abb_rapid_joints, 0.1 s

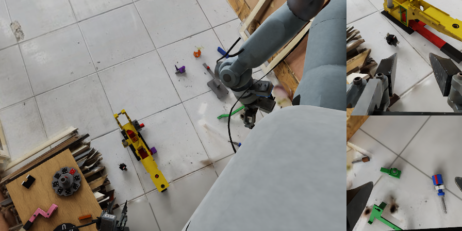R joints 30 22 -129 109 -53 46 -33, 57 -414 170, -52 -9 -85, -18 98 0, 101. L joints 85 -43 -10 -96 -12 -5 36, 291 132 145, 35 -74 -57, -91 -42 0, 40. Camera 124 44 1181, 19 -26 -95, -80 -60 0
T_ROB_R: MoveAbsJ [30.1,22.1,-129.1,108.6,-53.4,46.1,-32.8], vmax, fine, tool0;
T_ROB_R: g_MoveTo 100.8;
T_ROB_L: MoveAbsJ [84.8,-43.4,-9.8,-95.9,-11.7,-4.6,35.9], vmax, fine, tool0;
T_ROB_L: g_MoveTo 40.1;

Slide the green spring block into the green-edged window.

T_ROB_R: MoveAbsJ [30.4,20.9,-129.3,108.0,-52.6,45.5,-32.3], vmax, fine, tool0;
T_ROB_R: g_MoveTo 72.7;
T_ROB_L: g_MoveTo 39.6;
